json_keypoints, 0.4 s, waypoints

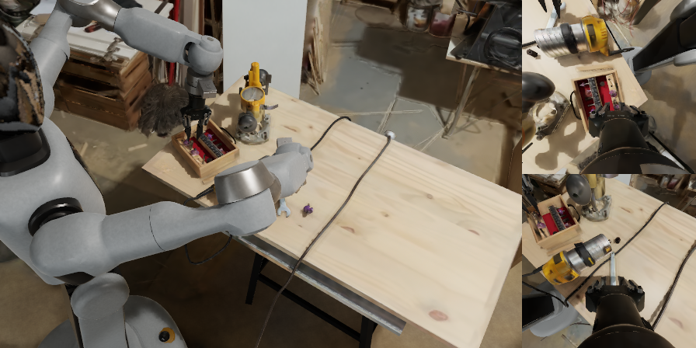R 569 -65 26, 16 35 -92, 91 -42 -1, 35. L 427 234 73, -23 -4 -97, -97 12 22, 27. Camera 71 -817 1185, 32 56 -76, 87 -50 0
{"right": {"points": [550.2, -106.8, 136.9, 544.3, -53.1, 26.3, 594.1, -76.4, 25.9]}, "left": {"points": [453.9, 238.4, 189.5, 404.0, 236.9, 77.9, 449.2, 231.1, 67.6]}}

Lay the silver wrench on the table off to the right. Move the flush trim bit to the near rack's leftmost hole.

{"right": {"points": [553.5, -104.9, 125.3, 563.4, -59.6, 14.1, 581.5, -68.1, 14.1]}, "left": {"points": [449.2, 238.3, 173.6, 411.3, 236.2, 59.3, 430.6, 233.5, 54.7]}}
